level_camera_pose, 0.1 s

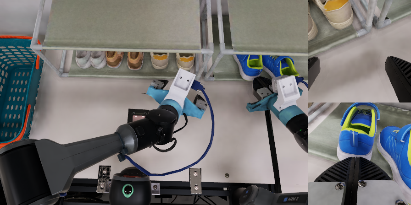R 345 656 268, -22 51 83, 95 -8 30, 0. L 87 636 227, 30 75 60, 89 0 -45, 96. Camera 846, 0 96 29, 100 0 0
R586664317478551583595492530000 L522659307530575560589500455096

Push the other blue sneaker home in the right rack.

R585664322476546585596501527000 L522659307530575559589500455097
